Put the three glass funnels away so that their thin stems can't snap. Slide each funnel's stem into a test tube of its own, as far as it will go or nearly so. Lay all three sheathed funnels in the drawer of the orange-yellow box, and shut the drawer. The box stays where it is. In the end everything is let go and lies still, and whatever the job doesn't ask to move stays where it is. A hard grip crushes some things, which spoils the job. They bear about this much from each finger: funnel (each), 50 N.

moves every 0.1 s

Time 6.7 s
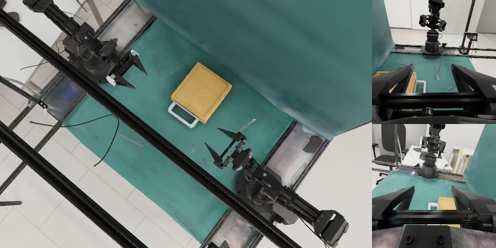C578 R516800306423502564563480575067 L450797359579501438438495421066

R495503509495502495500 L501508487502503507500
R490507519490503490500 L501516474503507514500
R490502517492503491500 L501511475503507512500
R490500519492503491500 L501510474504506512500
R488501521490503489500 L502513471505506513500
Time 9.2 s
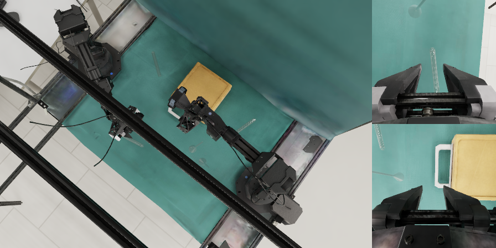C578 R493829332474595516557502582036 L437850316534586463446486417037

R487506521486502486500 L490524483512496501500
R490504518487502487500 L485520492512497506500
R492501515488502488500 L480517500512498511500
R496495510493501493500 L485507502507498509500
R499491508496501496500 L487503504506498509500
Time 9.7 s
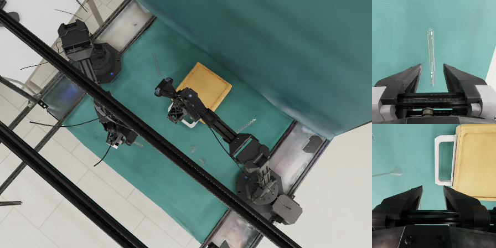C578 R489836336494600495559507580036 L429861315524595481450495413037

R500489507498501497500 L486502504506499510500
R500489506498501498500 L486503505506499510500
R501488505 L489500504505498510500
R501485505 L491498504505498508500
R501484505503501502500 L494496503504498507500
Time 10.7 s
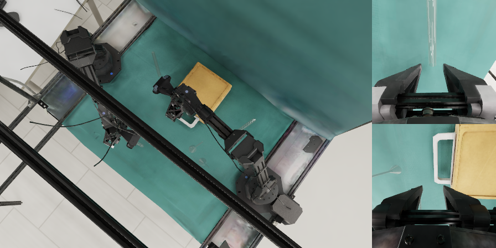C578 R488836338499600491560508579036 L419866321500600499453500412037

R501489501 L502493499
R500493500 L504493498
R499496500 L505492497
L505492497
L505492497
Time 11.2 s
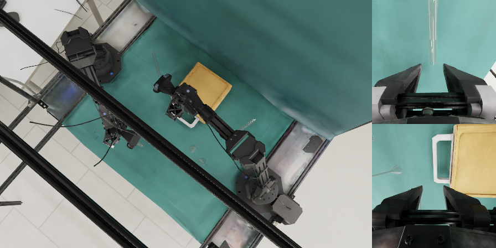C578 R489833338497600492560508579036 L418866321499600501453500412037

L505492497
L504493498
L503493498
L502494498
L501495498
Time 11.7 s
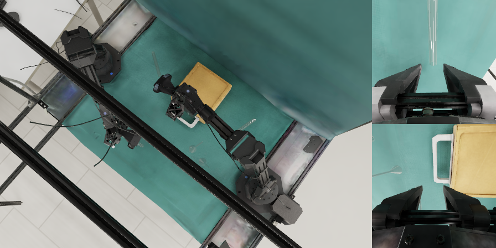C578 R489833338497600492560508579036 L419865321499600500453499412037

L501497499
hold
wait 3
L501503500
L501506500
L501507500
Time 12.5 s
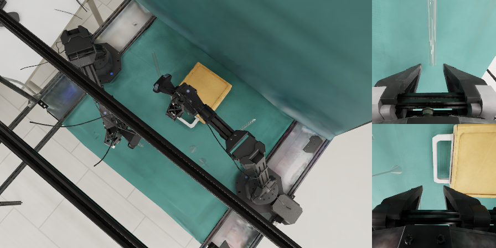C578 R489833338497600492560508579036 L420864320500600498453498412037

L501510501
L500513503
L500513503
L499515505503500501500
L499517505503500501500
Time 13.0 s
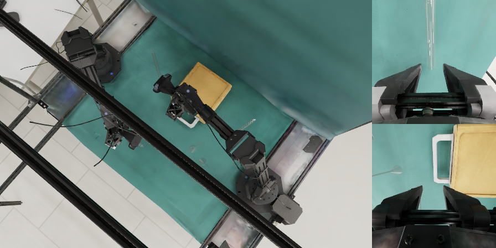C578 R489833338497600492560508579036 L421866319500600497453497412037

L499516506503500501500
L500516506503500501500
L499517507503500501500
L499517507503500502500
L498517507503500502500
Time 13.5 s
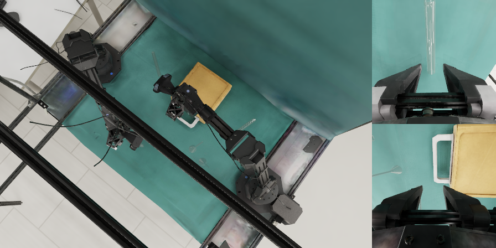C578 R489833338497600492560508579036 L421869318500600497453497412037

L498518508503500502500
L498516507503500501500
L497517508503500501500
L497517508503500501500
L497517508504500501500
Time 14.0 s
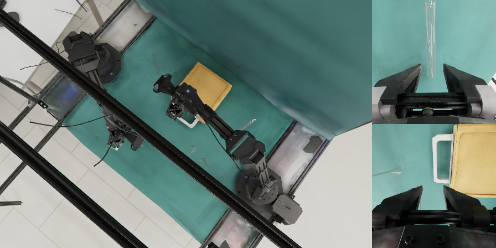C578 R489833338497600492560508579036 L422872318500600497453497412037

L495516507503500501500
L493516506503500501500
L493515506503500501500
L493515507503500502500
L494515507503500502500
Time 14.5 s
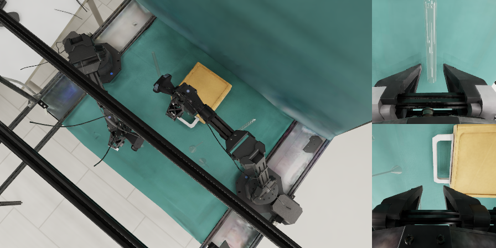C578 R489833338497600492560508579036 L422874318500600497453497412037

L494515507503500501500
L493515507503500501500
L494515507503500501500
L494515508503500502500
L494515508503500502500
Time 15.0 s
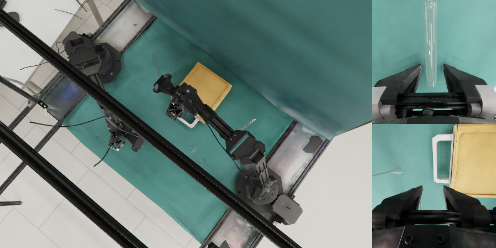C578 R489833338497600492560508579036 L422876318500600496453497412037

L500500500500500500500
hold
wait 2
L499501500500500500464
L499501500500500500464
L499501501500500500477
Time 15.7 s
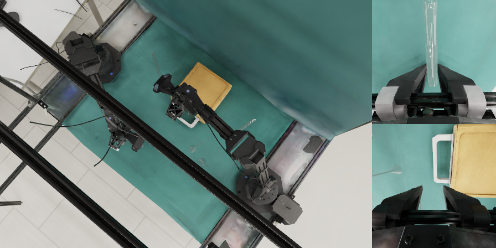C578 R489833338497600492560508579036 L422876318500600496453497412016

L499501501500500500485
L499501500500500500485
L499501501500500500485
hold
hold
hold
L499501502
L499501502
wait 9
L504498500500501496490
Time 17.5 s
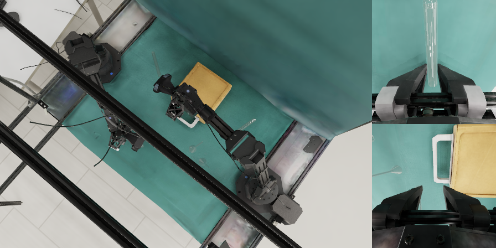C578 R489833338497600492560508579036 L422876318501600496453497412016

L509496499498502491490
L514491498496504485490
L518487496495506481490
L520481494493506479490
L518477493492507478490
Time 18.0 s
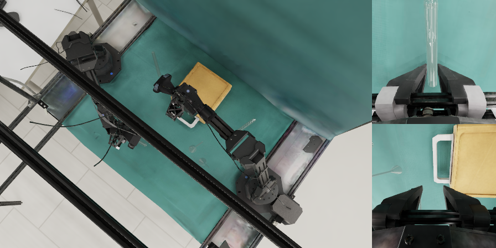C578 R489833338497600492560508579036 L428873319524597491450504413016

L517473492492508478490
L516472492492508478490
L516470491491508478490
L515469491491508478490
L515468491492509478490
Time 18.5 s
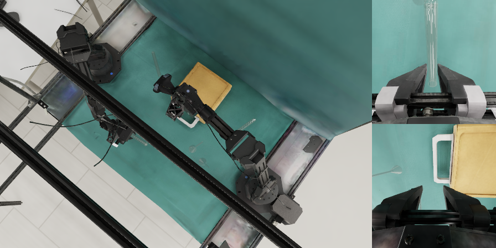C578 R489833338497600492560508579036 L435862317552582476446510417016

L514467491492509478490
L513466492491508478490
L513464493491507478490
L513464493491507478490
L514463493491507478490
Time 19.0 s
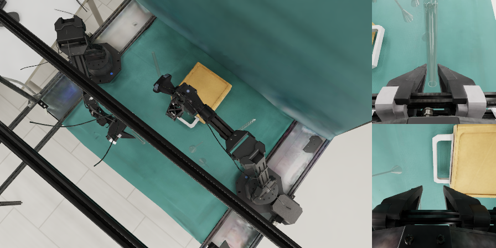C578 R489833338497600492560508579036 L441848315571559461443516420016

L517468491490507479490
L519473491490507479490
L519478490489506479490
L521483490490505478490
L518488490490505479490
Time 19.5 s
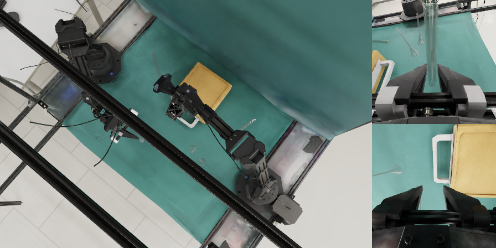C578 R489833338497600492560508579036 L448838311580528447441519421016

L515489490490506479490
L513490490490506479490
L511490491489505480490
L509489492488505481490
L507489493487505481490
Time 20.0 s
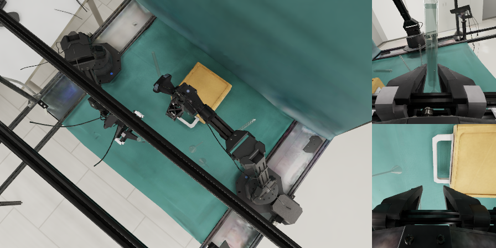C578 R489833338497600492560508579036 L453833307579495438441522423016

L504488494487505481490
L503487495486504482490
L502488496488503486490
L502490496490503489490
L504496496494501493490
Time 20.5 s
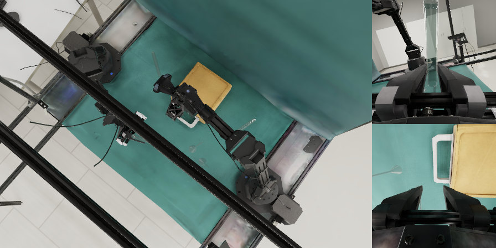C578 R489833338497600492560508579036 L453829306571469437441522423016

L507500496497500497490
L508502495
L508502496
L509504496
L509504495
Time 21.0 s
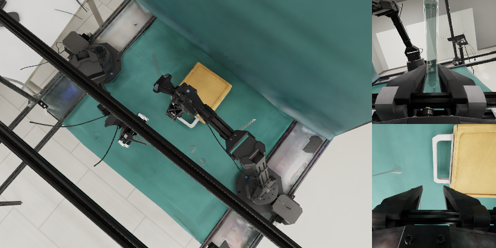C578 R489833338497600492560508579036 L454830304570468436440523423016

L508503496
L506501498
L504501499
L504500499
L504499499
L504499499
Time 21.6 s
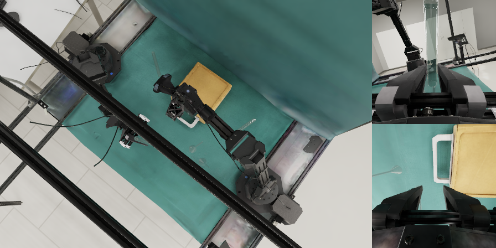C578 R489833338497600492560508579036 L456830303570468437441522423016

L503499499
hold
hold
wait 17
L500502499
L500504497
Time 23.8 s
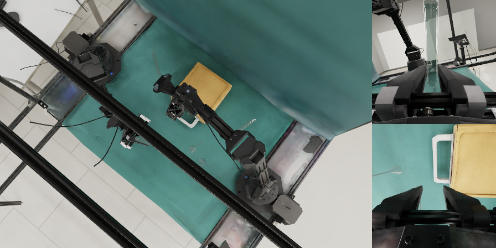C578 R489833338497600492560508579036 L456831303571467437441522422016

L501503497
L500502497499500499490
L500502498
L501501498
L502503497500501500490
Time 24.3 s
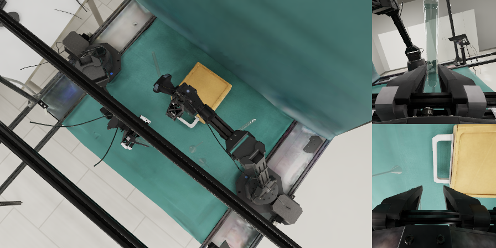C578 R489833338497600492560508579036 L457832302570466438442522422016

L503505496
L505505497501500501490
L505505497
L502504497
L501503499
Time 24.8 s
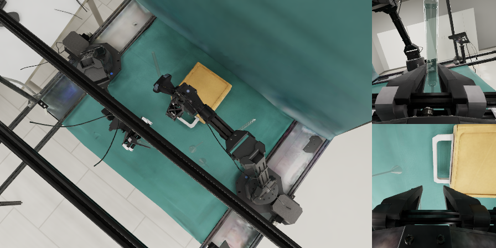C578 R489833338497600492560508579036 L458834301571467437441522422016

hold
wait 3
L502500498
L504500498
L504501498
L504502498
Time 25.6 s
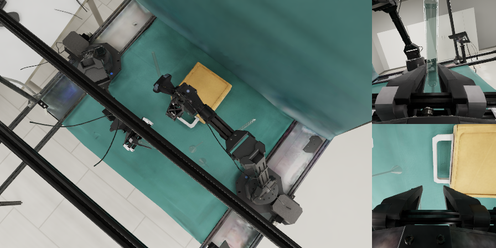C578 R489833338497600492560508579036 L459834301571467437441522422016

L504503497
L504503497
L503503498
L503502498
L503502498
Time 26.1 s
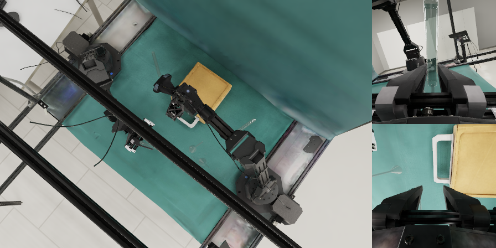C578 R489833338497600492560508579036 L461835300571467437441522422016

L503502498
L503502498
L503503498
L503503498
L503503498
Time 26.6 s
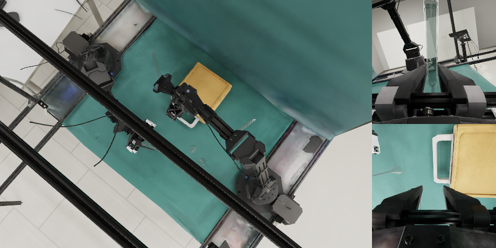C578 R489833338497600492560508579036 L462836299571467437441522422016

L502502498
L501501499
hold
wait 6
L501502500
L502505500
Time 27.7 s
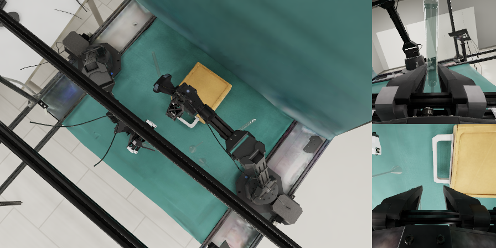C578 R489833338497600492560508579036 L462837299571468437441522422016

L505510498504499505490
L508513497508498511490
L515517493512496515490
L520514490513495515490
L522513489513494515490
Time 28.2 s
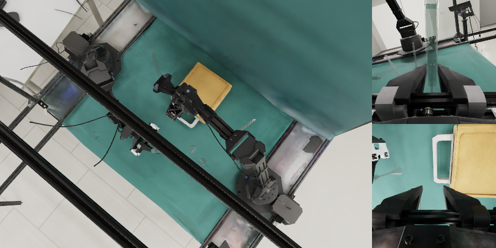C578 R489833338497600492560508579036 L468848296577492437440524424016

L523511490512493515490
L520509492512493515490
L516507493512494515490
L514504493512494515490
L512500494511494515490
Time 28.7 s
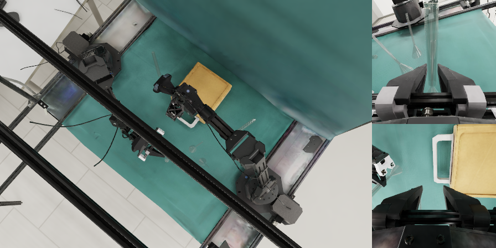C578 R489833338497600492560508579036 L475857294581526447441528424016

L511497494511494516490
L510495494511494516490
L509494494510494516490
L508493493509493516490
L508492494508493516490
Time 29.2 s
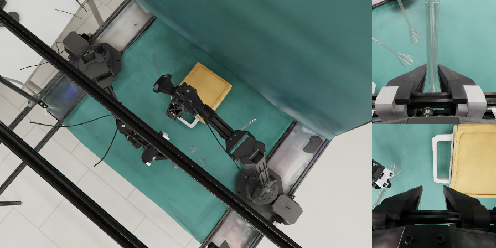C578 R489833338497600492560508579036 L478861293575555464440532426016

L506494494508492516490
L506497495509492517490
L505502496510492517490
L503507497510492518490
L503507498510492517490
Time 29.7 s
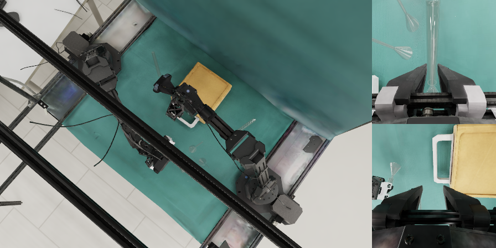C578 R489833338497600492560508579036 L480863293562577484440533427016

L503507498511493517490
L503507499511493516490
L502507500511493516490
L502507500511493516490
L502507501512494515490
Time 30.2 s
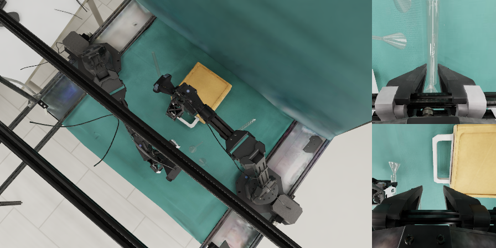C578 R489833338497600492560508579036 L480870295540591509439533428016

L501507501512494515490
L501505502511495514490
L501504502510495513490
L497496503505497507490
L492489503
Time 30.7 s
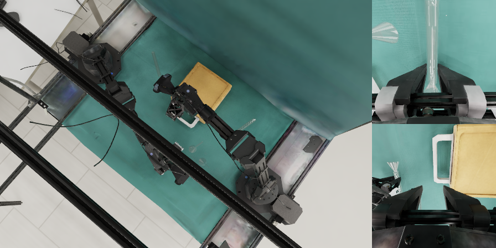C578 R489833338497600492560508579036 L479875297520594527438534429016

L483482505499496502490
L475477508499492503490
L468473510499488505490
L464469509499486505490
L471471505498489503490
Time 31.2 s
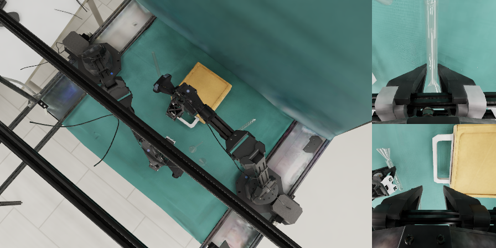C578 R489833338497600492560508579036 L467872304507594533448532421016

L470471505498489504490
L466472508498487505490
L471474506498489504490
L469475506497489505490
L465476508497487506490
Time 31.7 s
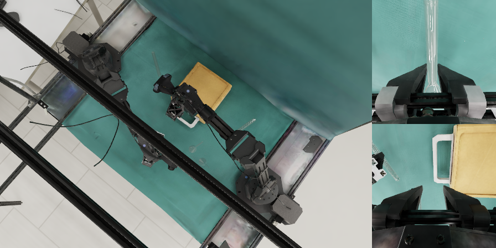C578 R489833338497600492560508579036 L454867309491594534462529412016

L470477506497489504490
L469478507497488505490
L464478508497486506490
L470480506496489504490
L469481507496488505490
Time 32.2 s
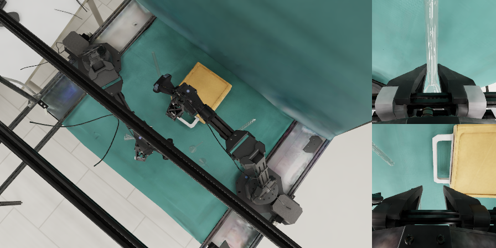C578 R489833338497600492560508579036 L441862314476592531479526406016

L465482509495485506490
L473484506496488505490
L471484507495487505490
L466484510495484506490
L475485507495488504490
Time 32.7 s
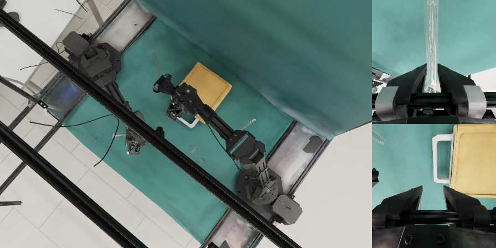C578 R489833338497600492560508579036 L428858318461590521498522402016

L476486508495487505490
L472486510494483506490
L469485512493480507490
L470485513492479508490
L472487513492479508490
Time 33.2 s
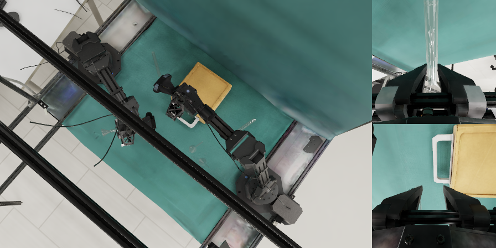C578 R489833338497600492560508579036 L415854323449586503521516404016

L474487513492479507490
L478488512491478506490
L481488512490478506490
L486490512491478506490
L489490512491478506490
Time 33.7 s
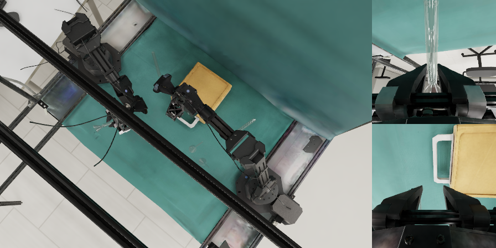C578 R489833338497600492560508579036 L407849329444579475550508414016

L494491512490478505490
L498491511490478505490
R501510500503500498500 L502492510490479504490
R501520499506500496500 L504494508490480504490
R501529497509500493500 L504496506492484503490
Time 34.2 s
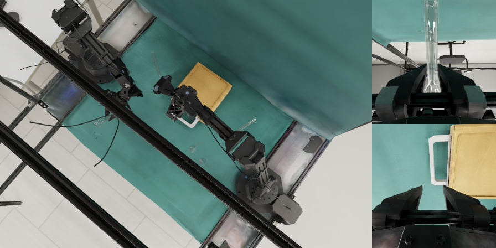C578 R489838339500600497561502579036 L408845333452571448573501432016

R500529495510500493500 L503498504495488502490
R500526495509499493500 L502499502497492501490
R501515497506499496500 L500500501498495501490
R502513498505500496500
R503514498505501496500
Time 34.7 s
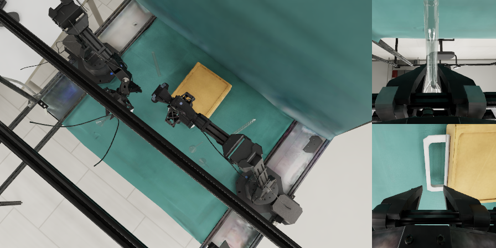C578 R489847338508599508560489579036 L409844334456568442579499439016

R502514498504500496500 L499502500
R501512497504500497500
R502512498503500497500
R502512498502500497500
R502513498502500497500
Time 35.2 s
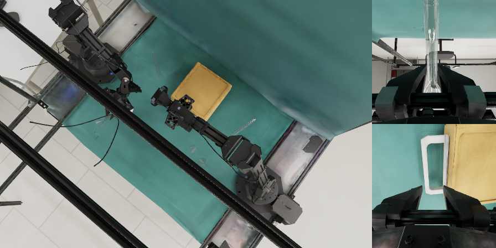C578 R489850338511599513559483579036 L409844334456568441580499440016

R502514498502500497500
R502513497502500497500
R502510497
R502508498
R502507498
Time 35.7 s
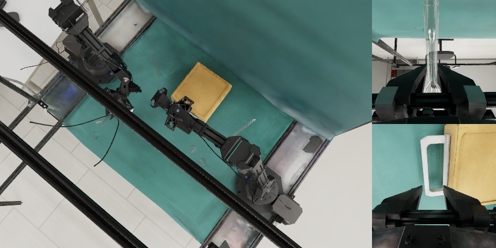C578 R489852337512598516559480578036 L409844334456568441580499440016

R502507498
R502506498
R502506498
R501504498
R501503498
R500502499
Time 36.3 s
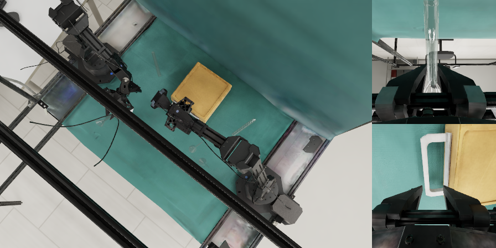C578 R490853337513598515559480578036 L409845334456568441580499440016

hold
hold
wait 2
R499508500
R498517500
R498525500
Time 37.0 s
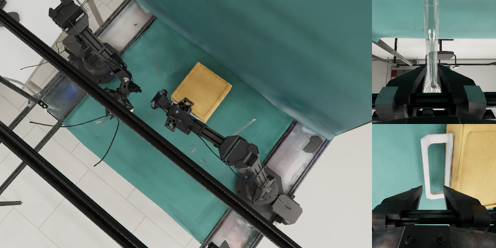C578 R489857337513598515559480578036 L409845334456568441580499440016

R499528499
R500528499
R500528499
R500524499
R499520500
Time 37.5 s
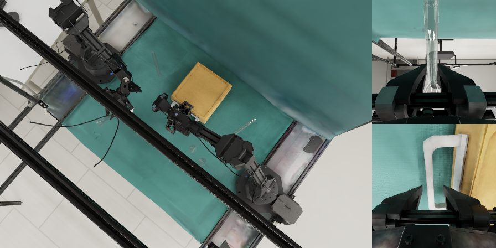C578 R489869337514598515559480578036 L409845334456568441580499440016

R499513500
R499509499
R499506498
R499503498
R498501496
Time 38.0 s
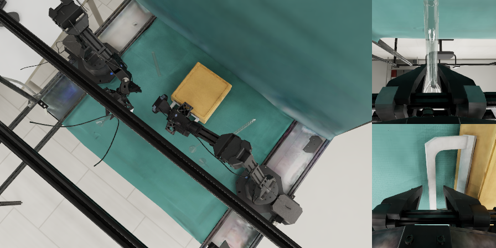C578 R489872337514598515559479578036 L409845334456568441580499440016

R497501494
R494501491
R492500489
R487500483
R485500478
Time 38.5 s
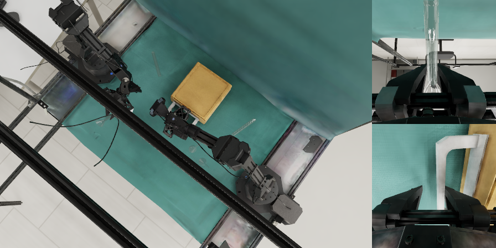C578 R486872333514598516559479578036 L409845334456568441580499440016

R480499472
R475499467
R472499464
R470498465
R471498465
